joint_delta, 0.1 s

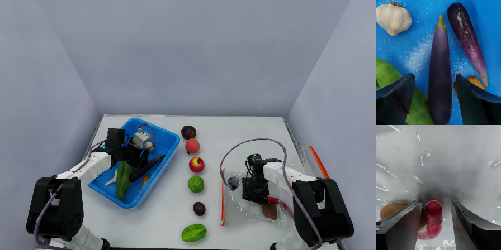R joints 8 95 51 -46 -1 -74, 250 -303 16, -1 1 -100, 99 -14 -1, 40. L joints -4 95 59 -17 26 29, 392 223 89, 52 -47 -71, -66 -75 1, 59. Camera -81 -7 864, 66 2 -75, 2 -100 -1

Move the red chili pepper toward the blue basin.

R499504500504505498498 L500500500500500500501
